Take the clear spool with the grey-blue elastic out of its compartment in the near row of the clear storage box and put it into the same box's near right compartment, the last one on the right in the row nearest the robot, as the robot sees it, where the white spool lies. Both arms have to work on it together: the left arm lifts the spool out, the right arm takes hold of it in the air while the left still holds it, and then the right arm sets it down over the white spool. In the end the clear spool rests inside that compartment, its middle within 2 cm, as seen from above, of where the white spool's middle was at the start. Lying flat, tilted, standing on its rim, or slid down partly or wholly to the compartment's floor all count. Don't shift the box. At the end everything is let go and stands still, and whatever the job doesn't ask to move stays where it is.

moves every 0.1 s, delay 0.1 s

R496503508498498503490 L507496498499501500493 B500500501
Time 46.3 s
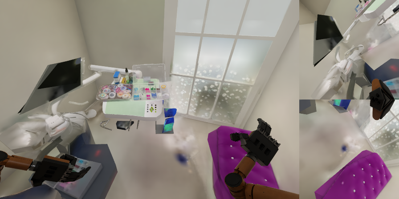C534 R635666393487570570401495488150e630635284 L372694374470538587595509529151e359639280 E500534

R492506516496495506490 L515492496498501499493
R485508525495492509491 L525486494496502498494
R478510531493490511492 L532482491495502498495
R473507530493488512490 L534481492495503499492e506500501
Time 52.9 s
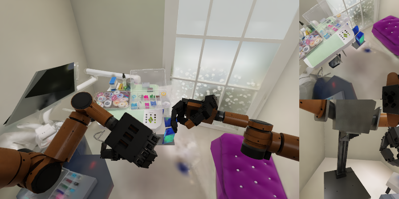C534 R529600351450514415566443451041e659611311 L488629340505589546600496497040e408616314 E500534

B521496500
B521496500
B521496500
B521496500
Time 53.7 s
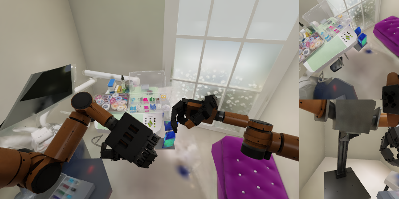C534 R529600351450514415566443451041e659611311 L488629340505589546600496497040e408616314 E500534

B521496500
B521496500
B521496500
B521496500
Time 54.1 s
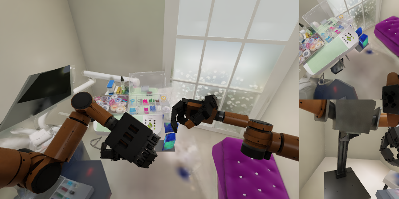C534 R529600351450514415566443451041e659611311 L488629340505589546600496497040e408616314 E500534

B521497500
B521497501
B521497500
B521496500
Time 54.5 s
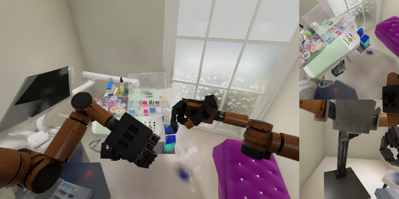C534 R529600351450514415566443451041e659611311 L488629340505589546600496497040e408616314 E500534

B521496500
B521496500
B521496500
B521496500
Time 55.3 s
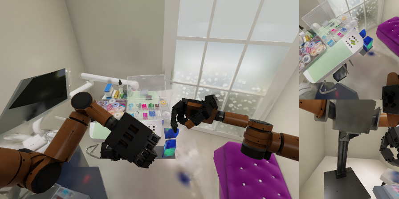C534 R529600351450514415566443451041e659611311 L488629340505589546600496497040e408616314 E500534

B521496500
B521496500
B521496500
B521496500
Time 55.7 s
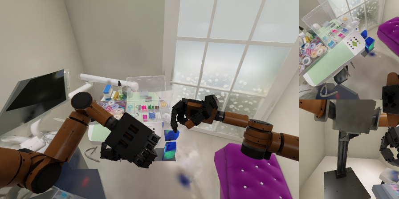C534 R529600351450514415566443451041e659611311 L488629340505589546600496497040e408616314 E500534

B521496500
B521497500
B521497500
B521497501
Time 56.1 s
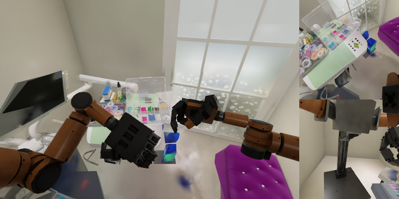C534 R529600351450514415566443451041e659611311 L488629340505589546600496497040e408616314 E500534

B521496500
B521496500
B521496500
B521496500
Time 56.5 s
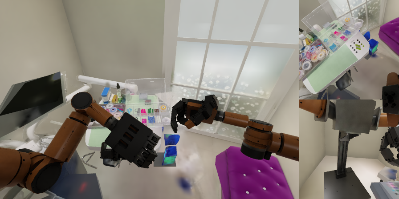C534 R529600351450514415566443451041e659611311 L488629340505589546600496497040e408616314 E500534

B521496500
B521496500
B521497500
B521497500
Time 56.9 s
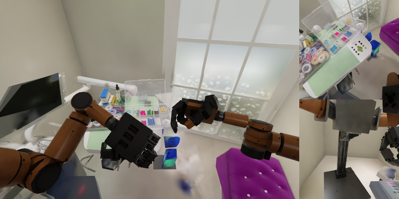C534 R529600351450514415566443451041e659611311 L488629340505589546600496497040e408616314 E500534

B521497500
B521496500
B521496500
B521496500
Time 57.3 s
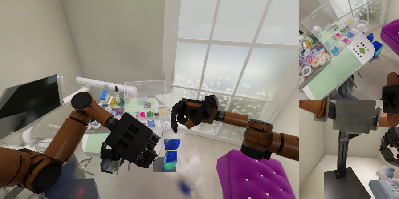C534 R529600351450514415566443451041e659611311 L488629340505589546600496497040e408616314 E500534

B521496500
B521497500
B521497500
B521497500
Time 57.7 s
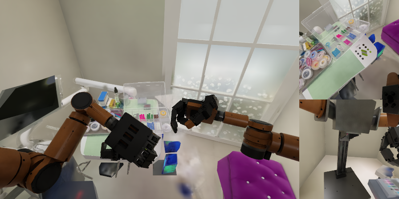C534 R529600351450514415566443451041e659611311 L488629340505589546600496497040e408616314 E500534

B521496500
B521496500
B521496500
B521496500
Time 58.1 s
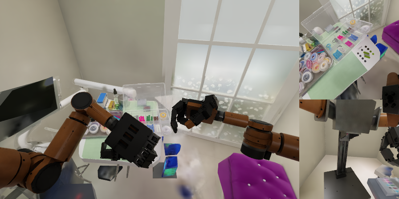C534 R529600351450514415566443451041e659611311 L488629340505589546600496497040e408616314 E500534

B521496500
B521496500
B521497500
B521497500
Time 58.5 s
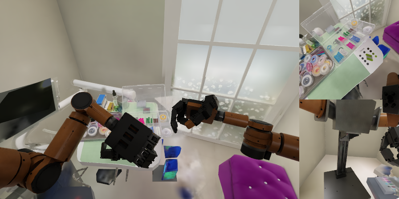C534 R529600351450514415566443451041e659611311 L488629340505589546600496497040e408616314 E500534

B521497500
B521496500
B521496500
B521496500
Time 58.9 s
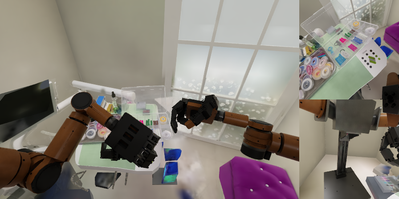C534 R529600351450514415566443451041e659611311 L488629340505589546600496497040e408616314 E500534

B521496500
B521496500
B521497500
B521497500
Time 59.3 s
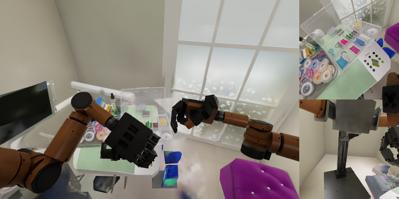C534 R529600351450514415566443451041e659611311 L488629340505589546600496497040e408616314 E500534

B521497500
B521496500
B521496500
B521496500
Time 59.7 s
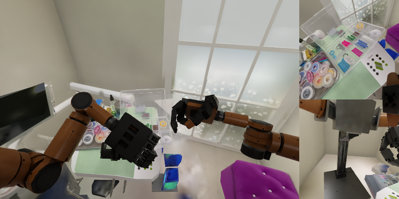C534 R529600351450514415566443451041e659611311 L488629340505589546600496497040e408616314 E500534

B521496500
B521496500
B521496500
B521497500
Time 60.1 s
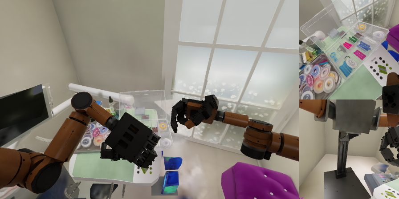C534 R529600351450514415566443451041e659611311 L488629340505589546600496497040e408616314 E500534

B521497500
B521497500
B521496500
B521496500
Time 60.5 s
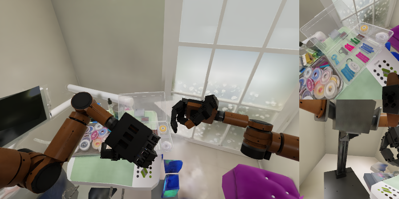C534 R529600351450514415566443451041e659611311 L488629340505589546600496497040e408616314 E500534

B521496500
B521496500
B521496500
B521497500
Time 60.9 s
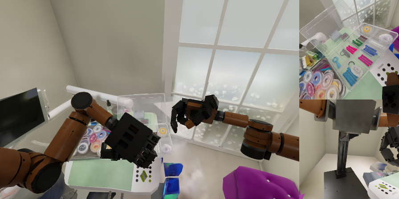C534 R529600351450514415566443451041e659611311 L488629340505589546600496497040e408616314 E500534

B516497500
B511497500
B507498500
hold
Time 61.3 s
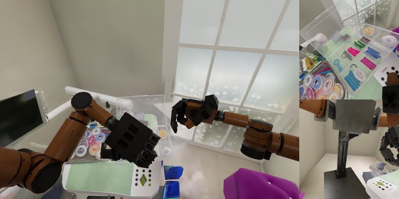C534 R529600351450514415566443451041e659611311 L488629340505589546600496497040e408616314 E500534

hold
hold
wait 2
L496503503
L493506506
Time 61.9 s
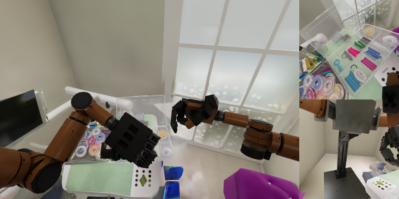C534 R529600351450514415566443451041e659611311 L488629340505589546600496497040e408616314 E500534

L485512513
L477518520
L470523526500500500500e473504512
L467526528e472502513
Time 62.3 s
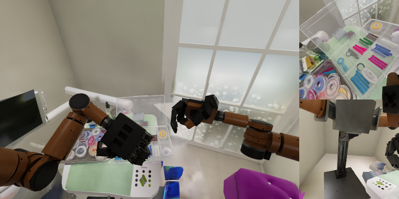C534 R529600351450514415566443451041e659611311 L481635347506588546600496496040e403617316 E500534

L472522523
L479515517
L488509510
L494504505
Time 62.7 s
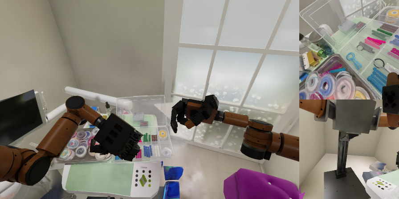C534 R529600351450514415566443451041e659611311 L470643356505588546600496496040e395618320 E500534

L498501502
hold
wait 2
L500504500500501500500
L500507500
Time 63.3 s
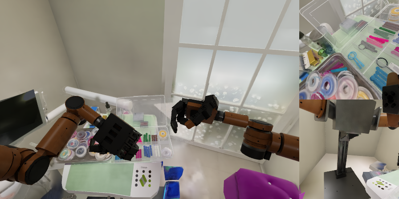C534 R529600351450514415566443451041e659611311 L469644357505588546600496496040e394618321 E500534

L500509500
L500510500
L500509499
L500507499
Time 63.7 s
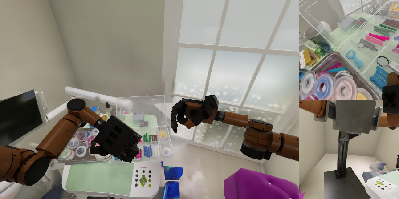C534 R529600351450514415566443451041e659611311 L470648357506588546600496495040e394618320 E500534

L504502500
L507496500
L507495500
L506496501
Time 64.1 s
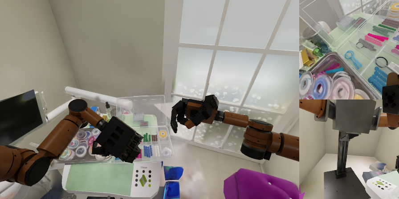C534 R529600351450514415566443451041e659611311 L471648357506588546600496495040e394618320 E500534

L506498501500501499493
L506500501500501499493
L506501500500500501496
L506502500500500503500
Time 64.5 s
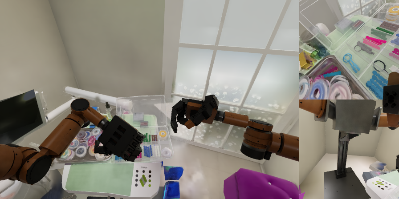C534 R529600351450514415566443451041e659611311 L474647357506588546600496495030e396616321 E500534

L506504499500500504500
L505505497500500504500
L503505497
L501506498500500502500
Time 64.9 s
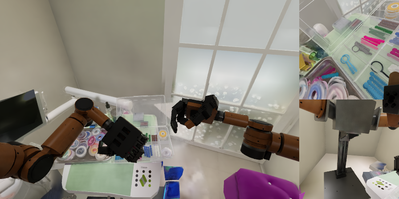C534 R529600351450514415566443451041e659611311 L476649357502589546600500495028e398615321 E500534

L500504499
hold
L500500500499500501488
L500500500500500501488
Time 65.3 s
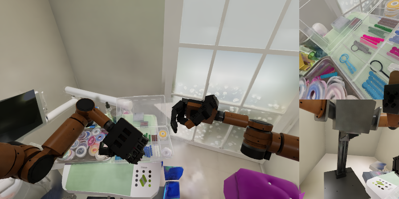C534 R529600351450514415566443451041e659611311 L476650356500589546600502495023e398615321 E500534

hold
hold
hold
hold
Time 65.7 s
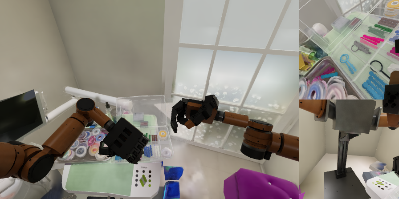C534 R529600351450514415566443451041e659611311 L476650356500589546600503495016e399615321 E500534

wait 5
L500496499
L500492499
L500485500
L500480501
L502472500
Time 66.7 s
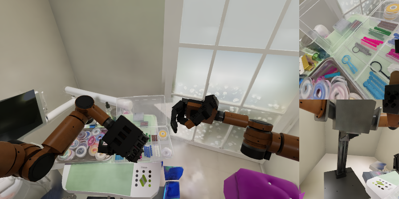C534 R529600351450514415566443451041e659611311 L476646356500589546600503495016e399614322 E500534

L504466499
L510468496506502492500
L515472493511504486500
L519475488513505483500
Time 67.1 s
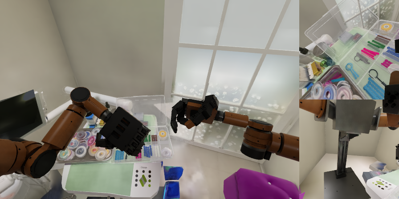C534 R529600351450514415566443451041e659611311 L479632355508585551600495493016e401613322 E500534

L522474486514506481500
L523475485514506482500
L523475486514505482500
L523475486514505481500
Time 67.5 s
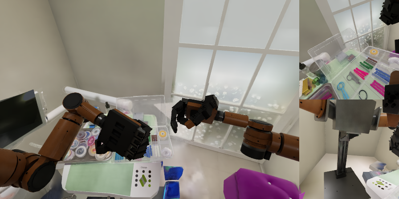C534 R529600351450514415566443451040e659611311 L489621349535566566594471480016e401619315 E500534

L523476485514506481500
L522477486514506482500
L521477487513505483500
R495501502 L518481488510504486500e495505494
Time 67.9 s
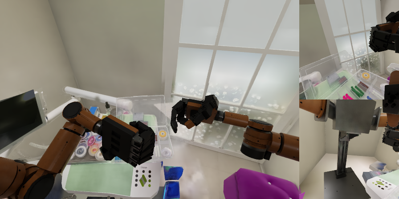C534 R529600351450514415566443451040e659611311 L499609344556537574580451464016e403624308 E500534

R490502505 L515485490508504489500e493503498
R480503509 L509491493506503493500
R472505512 L506494496504501495500
R471505512501500499500 L504497498502501497500
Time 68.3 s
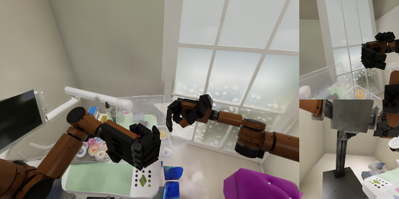C534 R523602354450514415566443451041e653612314 L504603340564519575570445454016e401625306 E500534

R472504511 L502498498e492500505
R482502507 L501498499501500499500e490500506
R490501503 L501499499
R496501502
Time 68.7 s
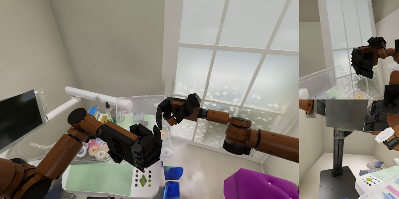C534 R514604358450516415566443451041e644613318 L505602340565516574568444453016e400625307 E500534

hold
hold
hold
R496502494499499501500
R491504488499498502500
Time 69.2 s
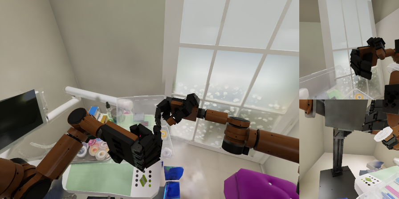C534 R513604358450515415566443451041e642614318 L505602339565516574568444453016e400625307 E500534

R487505481498498503500
R484506476498497503500
R487505479499498502500
R491503483
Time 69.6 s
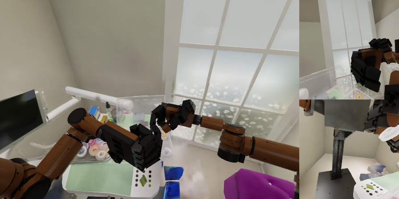C534 R507606350452512413570445454041e638619314 L505602339565516574568444453016e400625307 E500534

R493502486
R494502488
R496502494500500500492
R497501500500500500492
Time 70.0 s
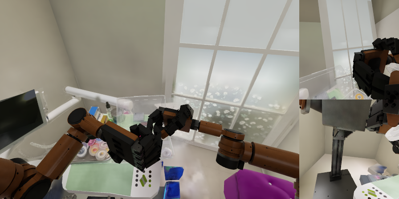C534 R504607345452512413570445455037e636621311 L505602339565516574568444453016e400625307 E500534

R499501501
hold
hold
hold
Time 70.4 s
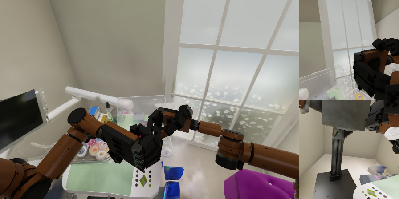C534 R504607345452512413570445455032e636622310 L505602339565516574568444453016e400625307 E500534

hold
R499500499500500500481
R499500497500500500481
R500500498
hold
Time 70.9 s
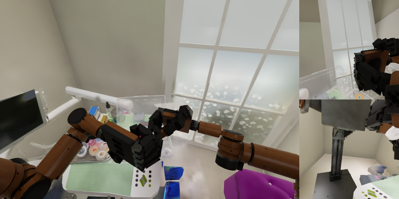C534 R503608344452512413570445454013e635622310 L505602339565516574568444453016e400625307 E500534

hold
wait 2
L500500500500501499522
L500500500500501499522
L500501500500500500507
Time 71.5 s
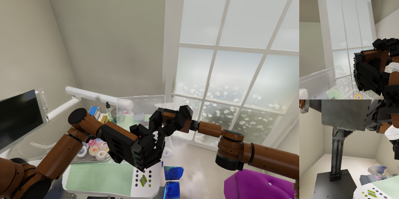C534 R503607344452512413570445455013e635622310 L505602339565516574567443453034e400625307 E500534

hold
hold
hold
hold
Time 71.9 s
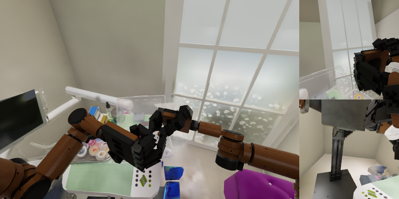C534 R503607344452512413570445455013e635622310 L505602339565516574567443453036e399625306 E500534

L495499494500500500508
L490497489500500500508
L484496482
L480495476
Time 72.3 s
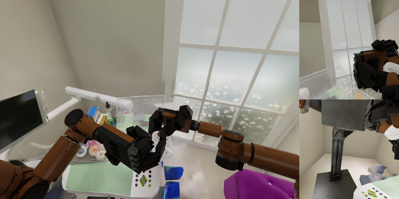C534 R503607344452512413570445455013e636622310 L502601336565516574567443453045e397627305 E500534

R504499504 L478495474
R508499508 L477495473e477511488
R511501511503500499500 L484497482e481507493
R512502513506500499500 L491500490
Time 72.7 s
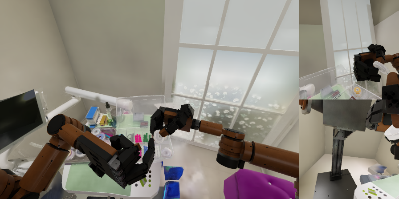C534 R506607346453512413570445454013e637621311 L493599325565516574567443453044e391631300 E500534

R509504512514501498500 L496500496
R505506509520501497500
R503507508522501497500
R502508509523502496500
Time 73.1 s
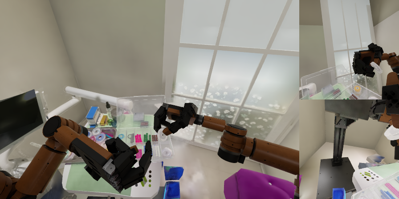C534 R509610351453535419567455441013e638621311 L492599324565516574567443453044e389632299 E500534

R502508508523502496500
R502507508523501497500
R502508508523501497500
R503508508523502497500
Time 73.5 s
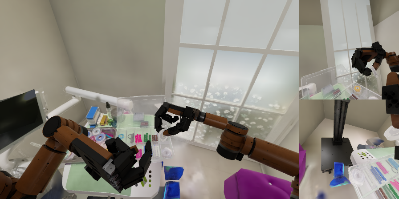C534 R510614354455565439563475427013e635623309 L492599324565516574567443453044e389632299 E500534

R503508508523502497500
R502508507523501496500 Le494500503
R502508507523501496500 Le494499504
R502508507524501497500
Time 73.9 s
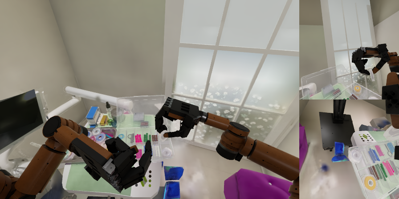C534 R511618358459585468561499421013e633626306 L491599324565516574567443453044e388632299 E500534

R502508507523501497500
R502509507522502497500
R503509507523502497500
R502509507523501496500
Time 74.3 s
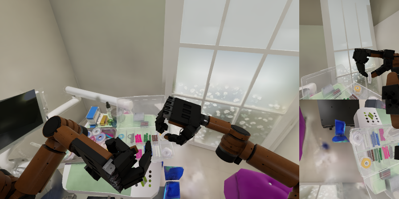C534 R512622362464593502560525424013e630629301 L491599324565516574567443453044e387632299 E500534

R502508506521501496500
R502508505520501497500
R501514503513501498500
R500519502506500499500
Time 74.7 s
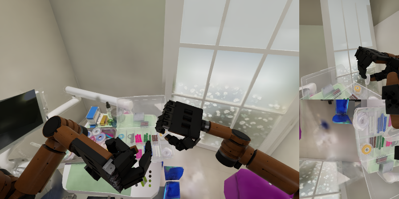C534 R513626364469590532561544434013e628632296 L491599324565516574567443453044e387632300 E500534

R500516501
R500511500 Le494499503
R500506500 Le494499503
hold
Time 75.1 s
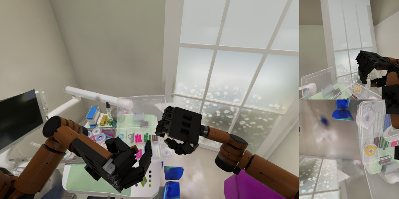C534 R513632365470589535561546436013e626633294 L492599324565516574567443453044e386632300 E500534

hold
hold
hold
hold
